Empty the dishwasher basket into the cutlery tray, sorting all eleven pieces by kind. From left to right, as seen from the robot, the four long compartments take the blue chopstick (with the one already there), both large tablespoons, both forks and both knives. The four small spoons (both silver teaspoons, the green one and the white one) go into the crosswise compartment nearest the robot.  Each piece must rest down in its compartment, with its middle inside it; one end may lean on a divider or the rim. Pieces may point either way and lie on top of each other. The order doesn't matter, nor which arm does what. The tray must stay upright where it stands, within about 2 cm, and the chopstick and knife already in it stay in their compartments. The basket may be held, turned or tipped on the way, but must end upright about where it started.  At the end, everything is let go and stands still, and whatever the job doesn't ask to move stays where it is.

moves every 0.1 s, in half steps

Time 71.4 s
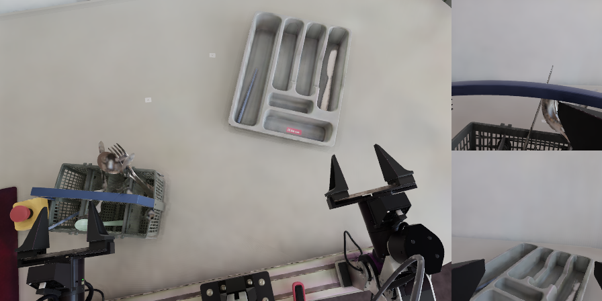C574 R563637288477503597597496523087 L422638261484503599599500516087

L500500500500500500460
L502500501500500500460
L502500501500500500466
L502500501500502500485
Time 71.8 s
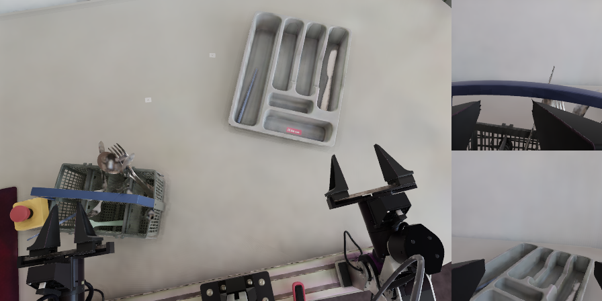C574 R563637288477503597597496523087 L422638261484503599599500516043

L502500501500502500495
hold
hold
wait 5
L495500496494496494500
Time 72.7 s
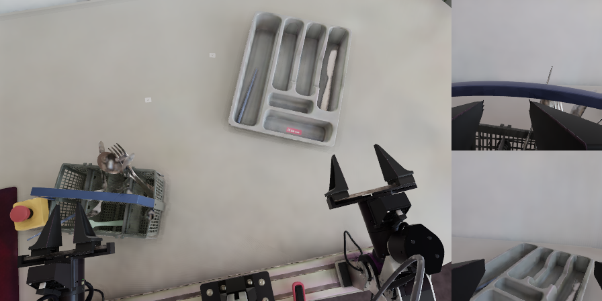C574 R563637288477503597597496523087 L422638261484504599599500516040

L492500493489494488500
L485494487482488482500
L480490483477484478500
L481484482474484475500
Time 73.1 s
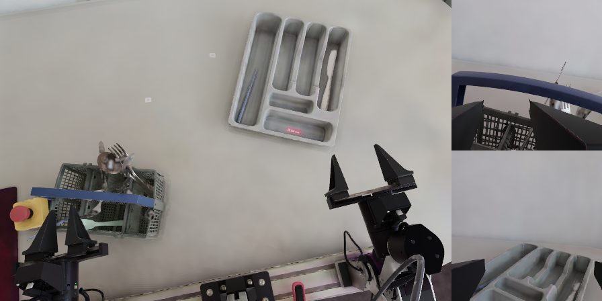C574 R563637288477503597597496523087 L419638258478518596597490524040

L481482480475482473500
L479480481475480473500
L482480484475480473500
L483482488475480473500
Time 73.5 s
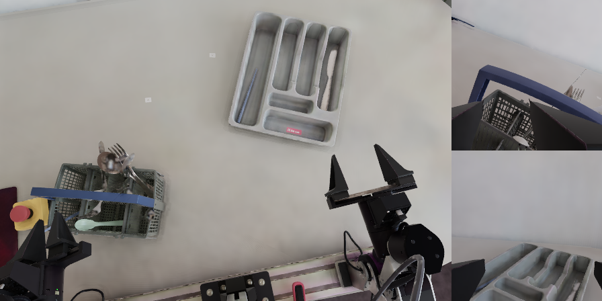C574 R563637288477503597597496523087 L416636255471539588589478539040

L488486492475480472500
L491488495473480471500
L497490497473482473500
L501490502475482473500
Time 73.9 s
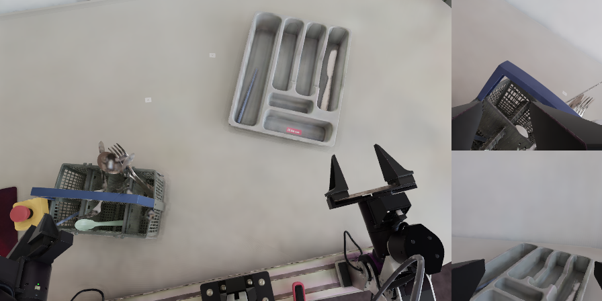C574 R563637288477503597597496523087 L414634253469558575576468556040

L503492503475482473500
L508494507475482473500
L512494510475480473500
L517496514475482473500
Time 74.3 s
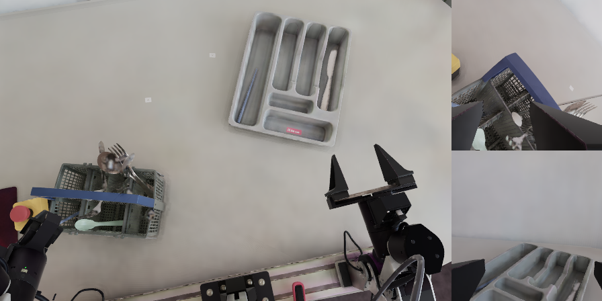C574 R563637288477503597597496523087 L416633253472574561560465572040

L520496517475482473500
L524496518475480473500
L528494519475480473500
L531494520476482476500
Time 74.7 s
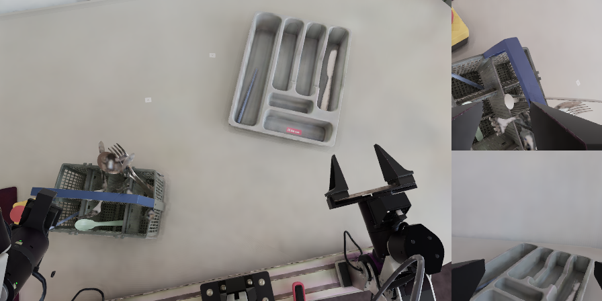C574 R563637288477503597597496523087 L420632256479587544541467585040

L535494523477480474500
L539496522475480473500
L537494522476482476500
L526496516483490486500
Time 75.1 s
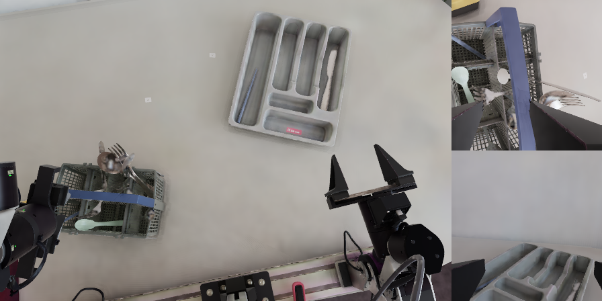C574 R563637288477503597597496523087 L427630259490595529523474594040

L521496513488492490500
L522496509489490488500
L522496509489490488500
L520496508490492491500
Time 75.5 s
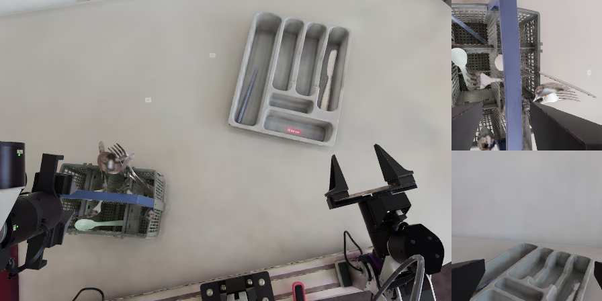C574 R563637288477503597597496523087 L431630261495597522515478597040

L515498507492496493500
L515498505492496493500
L515498505492494493500
L517496505492494491500
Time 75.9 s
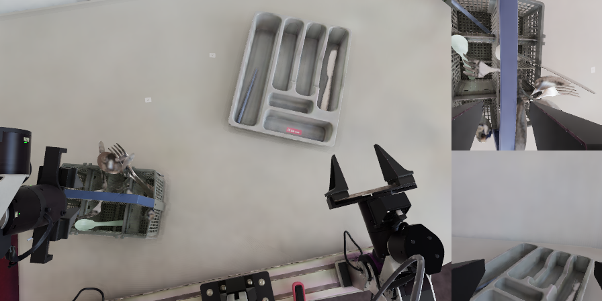C574 R563637288477503597597496523087 L434629262499598518510482598040

L511496504495496494500
L506498502
L504500499
L503500497
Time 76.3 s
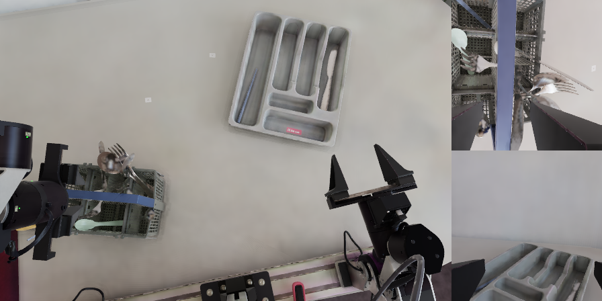C574 R563637288477503597597496523087 L434629263500599517508483598040

hold
hold
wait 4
L503514503487500500500
L505526504477500501500
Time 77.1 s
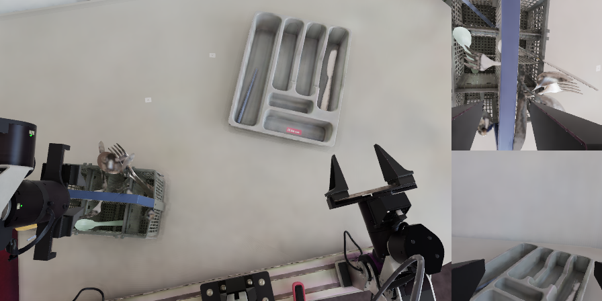C574 R563637288477503597597496523087 L435630262500599512508488599040

L506532506475500501500
L505522506483500501500
L503518505492500500500
L501516502
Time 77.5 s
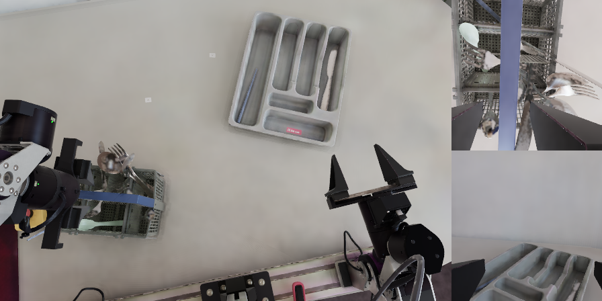C574 R563637288477503597597496523087 L436634263500600502508498600040

L499518502
L500518500498500501500
L500518500
L499516502498500501500
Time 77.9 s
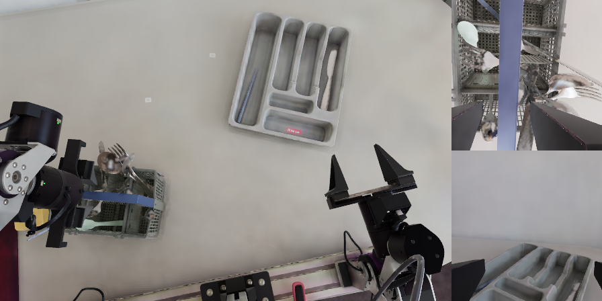C574 R563637288477503597597496523087 L436636263500600501508499600040

L499512502
L499506502
hold
hold
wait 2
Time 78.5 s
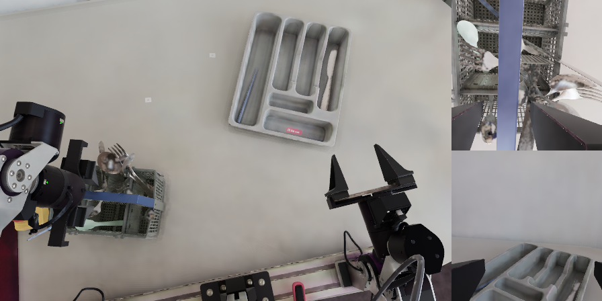C574 R563637288477503597597496523087 L436637263500600500508500600040

L500502500500500500460
L500502500500500500460
L500502500500500500474
L500500500500500500485
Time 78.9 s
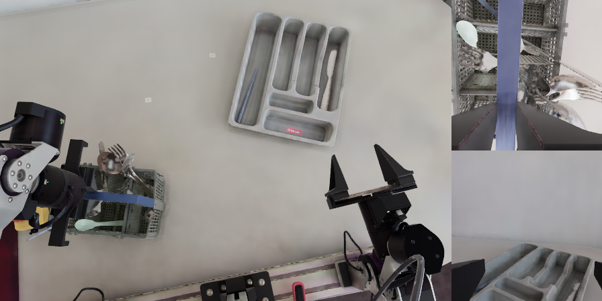C574 R563637288477503597597496523087 L436637263500600500508499600015

L500500500500500500485
L498500499500500500485
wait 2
L500494500
L500486500
L505484504500504500490
L510486507500510500490
L517488512500514500490
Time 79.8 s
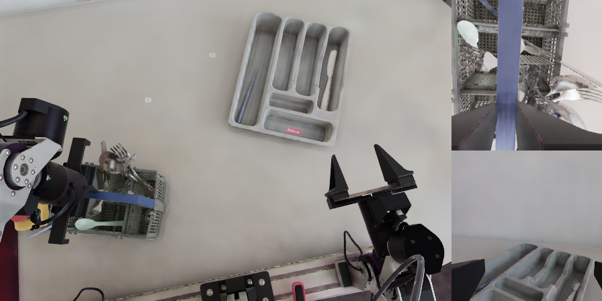C574 R563637288477503597597496523087 L437637264500600498511502599015

L522488517502516499490
L525488520504520499490
L527488521504522499490
L532488525504524499490
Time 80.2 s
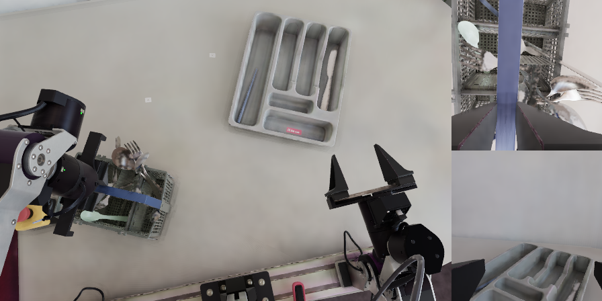C574 R563637288477503597597496523087 L441637267499600497524503597015

L535488528504526499490
L539488531504528499490
L541488531504530499490
L539488531505530497490
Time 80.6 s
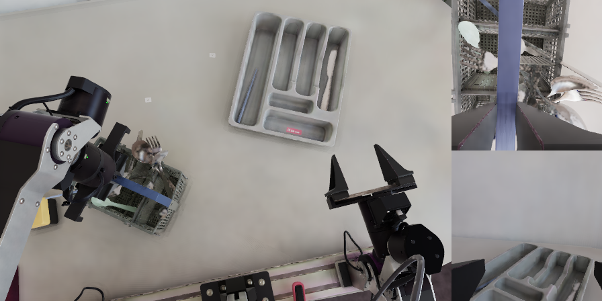C574 R563637288477503597597496523087 L448637271499600498542503591015

L535488530505528497490
L532488526505522497490
L530488524504520499490
L520488517502514499490
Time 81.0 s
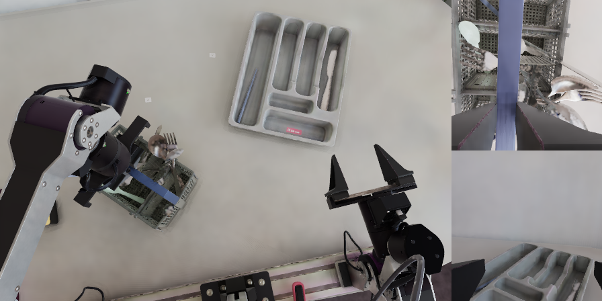C574 R563637288477503597597496523087 L453637276499600498555503583015

L517488514503512497490
L515486513505512497490
L515488511505510497490
L515490511505510497490
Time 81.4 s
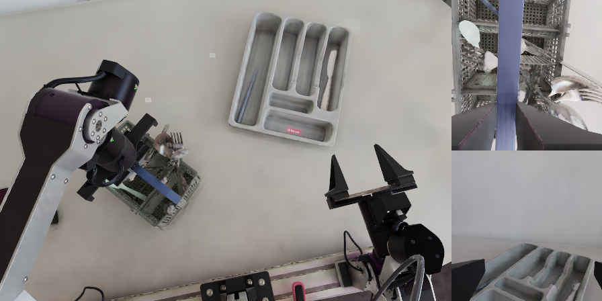C574 R563637288477503597597496523087 L454637277498600497561503579015

L515492511503510497490
L514494510503506497490
L510498507
L507504504
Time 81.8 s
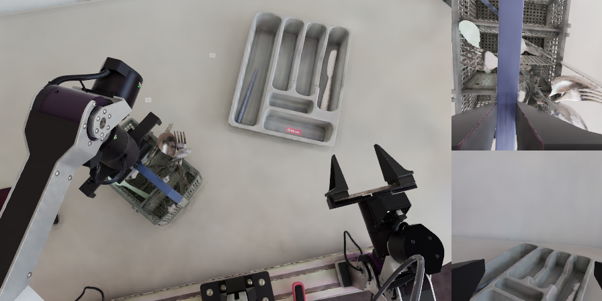C574 R563637288477503597597496523087 L455637278499600498563503578015

L507506504
L506502506
L507500504
L507500504
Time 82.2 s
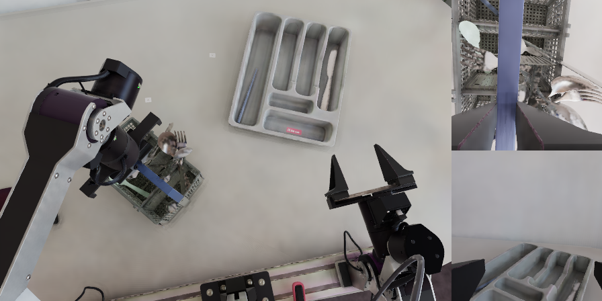C574 R563637288477503597597496523087 L455637278499600499563502578015

L507500504
L507498504
L505498504
L505500504
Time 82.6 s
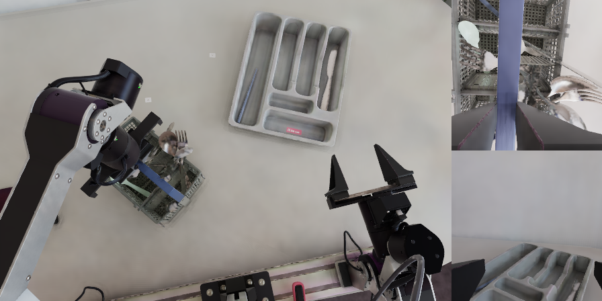C574 R563637288477503597597496523087 L456637278500600500563501578015

hold
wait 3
R498500501493500504460 L500500500500500500525
R493498502486498506460 L500500500500500500525
R486496504476496509460 L496500499499500502519
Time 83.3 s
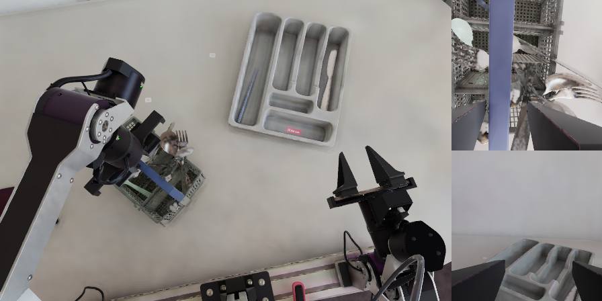C574 R562637288477508597597501523048 L457637279501600501564499577037

R481494507469494513470 L491500495
R476494511462496515482 L491486495
R473494515462496515493 L493474496
R468494517462496514500 L496460505504500501500
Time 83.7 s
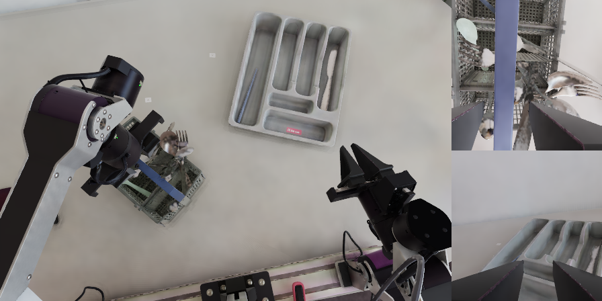C574 R558637290473528592596518522025 L457635279501600500564500577038

R468496517462496514500 L500454515506500500500
R463496518460496513500 L499454531516502496500
R461496519460498513500 L497458543523502494500
R456496520462498514500 L479464533526506491500
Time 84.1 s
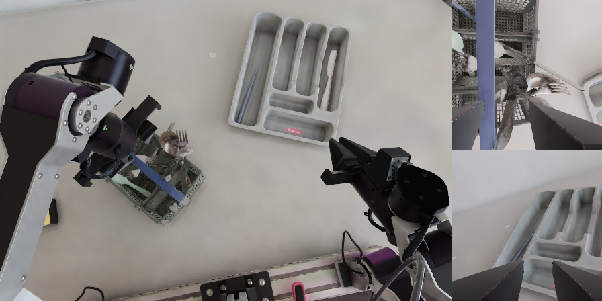C574 R552636294469547582593533516024 L458627284504599510566490574038

R454496519462498514500 L458466523528510490500
R452498519460498513500 L437476493526512491500
R452498519460500513500 L431486473523512492500
R450498518462502514500 L431496458520510496500
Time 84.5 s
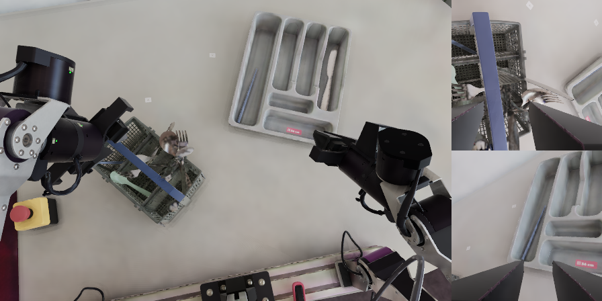C574 R544636297464564568589546504024 L448624285512596525573474563038

R447498517462502514500 L432502454521510498500
R445498515462502514500 L438506450521510500500
R443498514462502514500 L441510448520508502500
R443498514463502512500 L443514447522506503500
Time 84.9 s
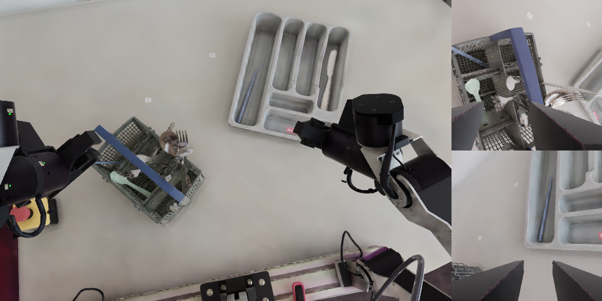C574 R534636299458575551583554488024 L437626277515592537579467551038

R441500513463504512500 L446516446522504505500
R440500511461506511500 L449520442521504506500
R441500509461504511500 L452520444523504507500
R439498508463504512500 L453524442522500509500
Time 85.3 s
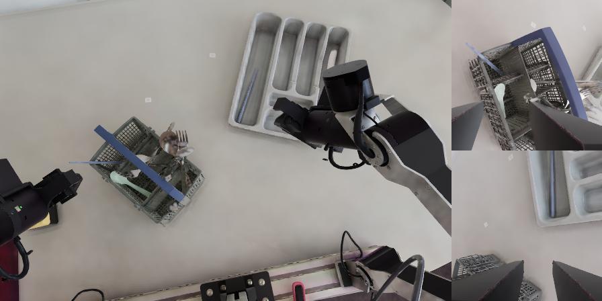C574 R524635301453582532577556470024 L428631268513586549584464540038

R439498508463506512500 L455526442522498511500
R437498508463506512500 L459528443524498511500
R439500508463506512500 L462528447524498511500
R438500506464508510500 L468524455517494512500
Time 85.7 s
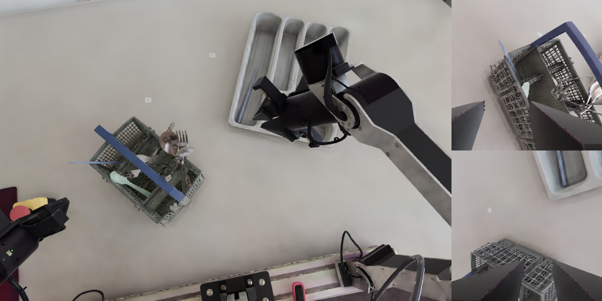C574 R513635302447584514570552451024 L420636259508579561587465533038

R438500506462508509500 L475520465514492510500
R436498505463506512500 L487508481509496505500
R436500505463508512500 L495504490
R436500503464508510500 L497500495
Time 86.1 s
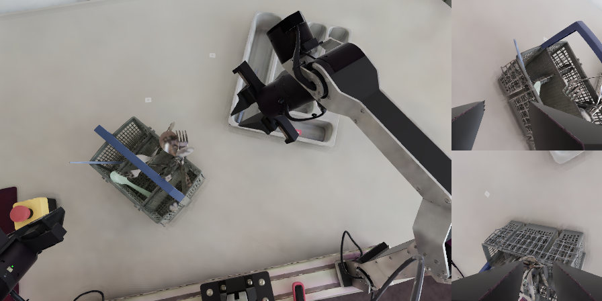C574 R502634303441580496561542433024 L418638256505576565588466533038

R437500502464506510500
R436498503464506510500
R436500503462508509500
R436500503464508510500
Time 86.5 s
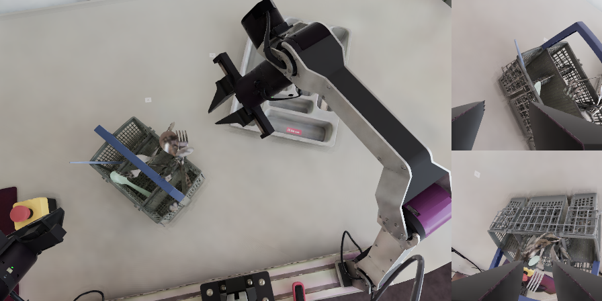C574 R490633303434572480554527420024 L418638256505576565588466534038

R443502501468506509500
R458502500477504506500
R466502500482504505500
R469498499482504505500
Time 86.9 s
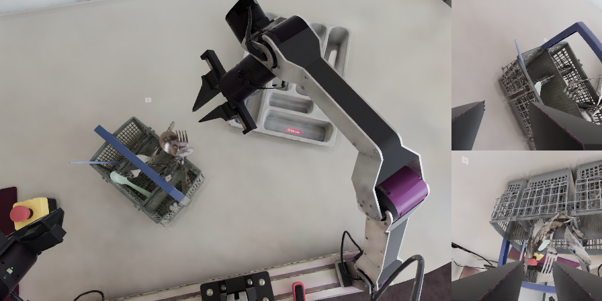C574 R483633304429565472549516414024 L418638256504575565588466534038

R471500499484502504500
R473502498487500502500
R478502497489500503500
R480502496489502503500
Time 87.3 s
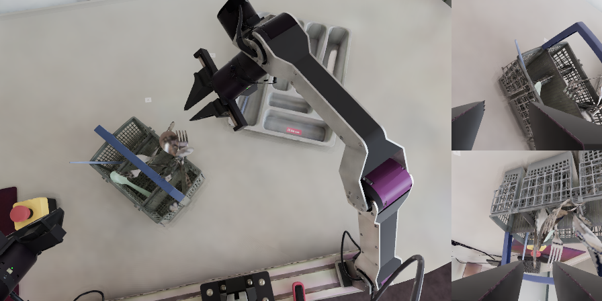C574 R479633304428561468547510412024 L418638256504575565588466534038

R480502496489502503500
R480500498491500503500
R482500499493500502500
R488502498
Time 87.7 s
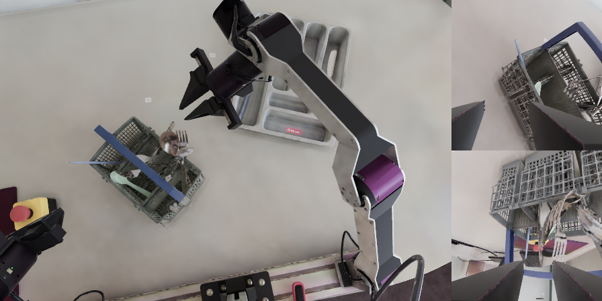C574 R477632305426558466545506411024 L418638256504575565588466534038

R494502494
R494500494
R495500494
R495500494
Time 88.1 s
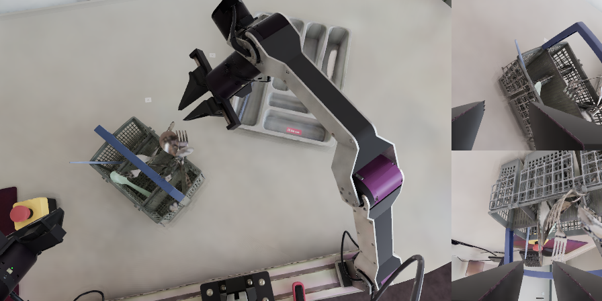C574 R477633304426558465546505411024 L418638256504575565588466534038

R497500497
hold
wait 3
R491512495
R484522491
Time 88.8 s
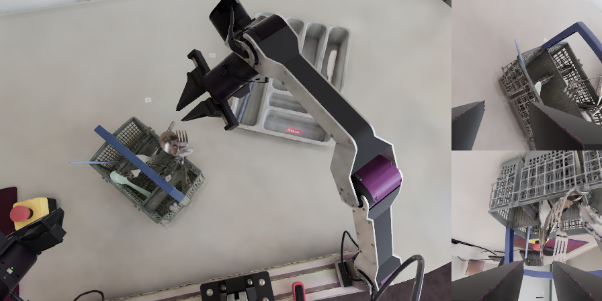C574 R475633304426558465546505411024 L418638256504575565588466534038

R483528488
R490520491
R492514493
R491512495
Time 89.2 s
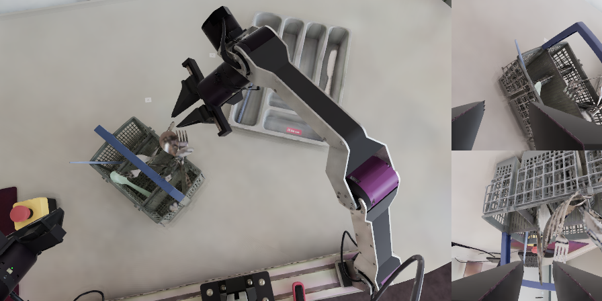C574 R472637302426557464546504411024 L418638256504575565588466534038

R490512493
R491512495
R491512495
R491512495
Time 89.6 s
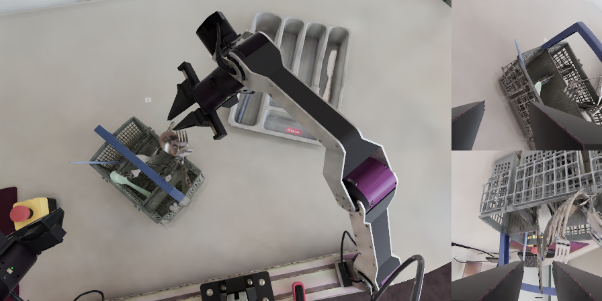C574 R470639301426557464546504411024 L418638256504575565588466534038

R495510496
R501506498
hold
hold
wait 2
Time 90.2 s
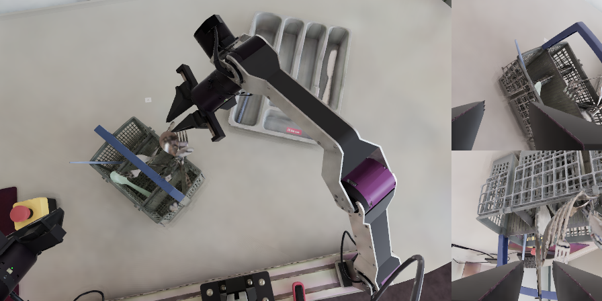C574 R469640301426557464546504411024 L418638256504575565588466534038

hold
hold
hold
hold
R500498500500500500476
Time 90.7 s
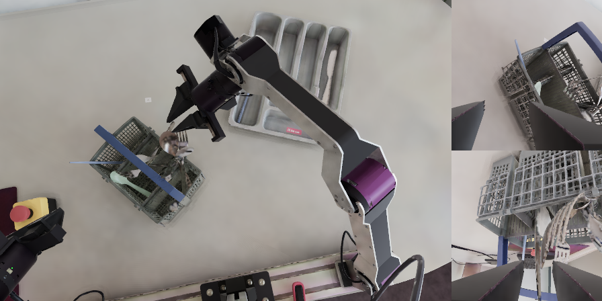C574 R469640301426558464546504411018 L418638256504575565588466534038

R500498500500500500476
R500500500500500500489
R500500500
hold
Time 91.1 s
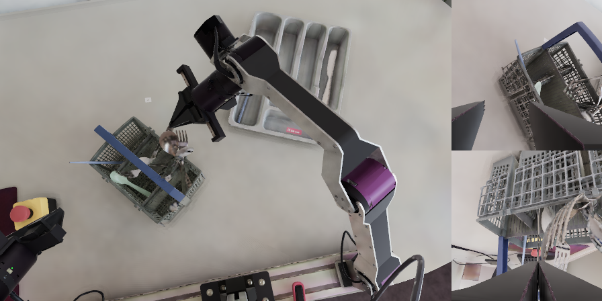C574 R469640301426558464546504411002 L418638256504575565588466534038

hold
R505478504
R510458507501502502499
R514432510507502504499
R522418511508504507499
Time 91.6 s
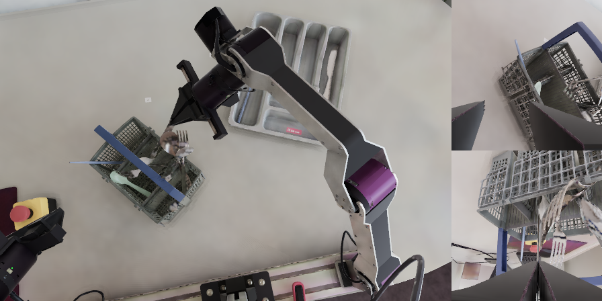C574 R471634300427558465546504411002 L418638256504575565588466534038

R528398511514506509499
R532388506517506507499
R537380495520506508499
R540378485524506511499
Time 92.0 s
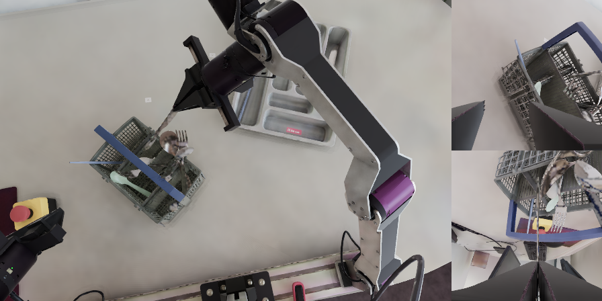C574 R476614300423558472543514411002 L418638256504575565588466534038

R545384470526506512499
R548392460528508511499
R542418458522506509499
R531440459517504507499
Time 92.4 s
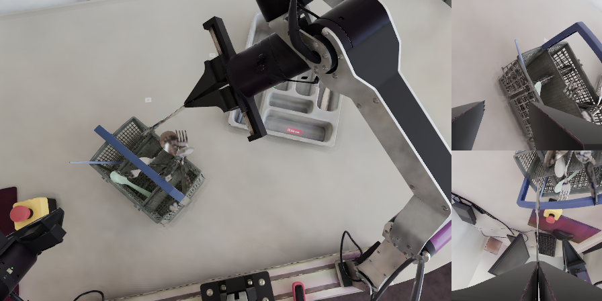C574 R484596293419557485538531413002 L418638256504575565588466534038

R518472476508502502499
R505492489
R497502495
R497504497
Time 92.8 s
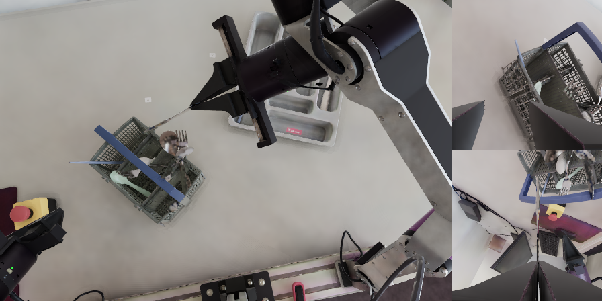C574 R486593291418556488536534413002 L418638256504575565588466534038

R497504497
R496502499
hold
hold
hold
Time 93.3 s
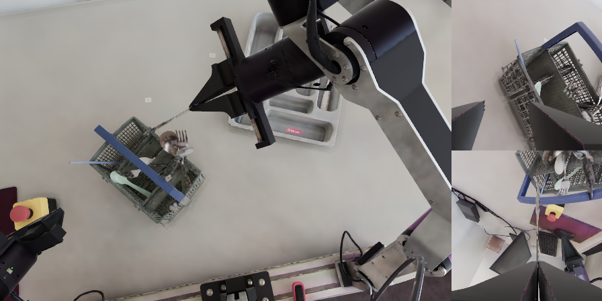C574 R486594291419556487537533413002 L418638256504575565588466534038

hold
hold
hold
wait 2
R510504509506502500499
